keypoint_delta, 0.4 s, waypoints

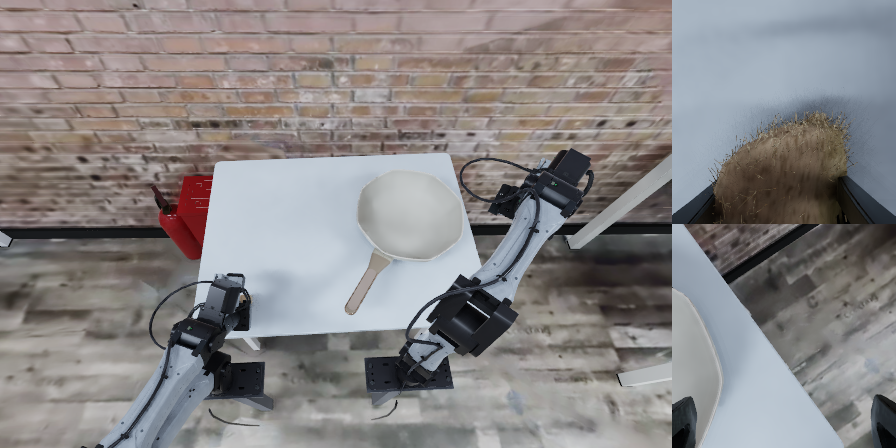R 421 689 433, 26 87 41, 84 0 -53, 87. L -245 909 286, 1 85 52, 100 0 -2, 49. Camera 950, 1 86 51, 100 -1 0

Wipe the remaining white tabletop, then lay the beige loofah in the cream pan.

R499500500497500502504499497 L468474617485492513514492512
